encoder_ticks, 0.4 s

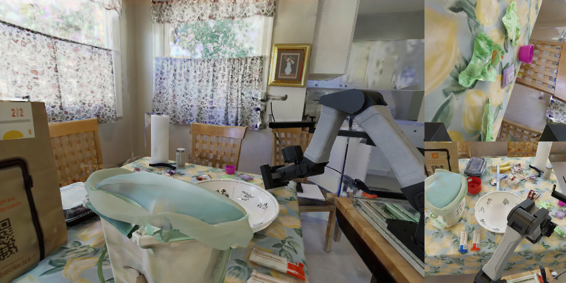R joints -55 133 56 46 -1 -90, 270 -451 57, 51 -69 -52, 29 -43 86, 37. Camera 423 456 405, 14 -97 -22, -99 -16 5
1426,3567,2689,2572,2035,1029,37

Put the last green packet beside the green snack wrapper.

1423,3519,2709,2385,2038,1018,35
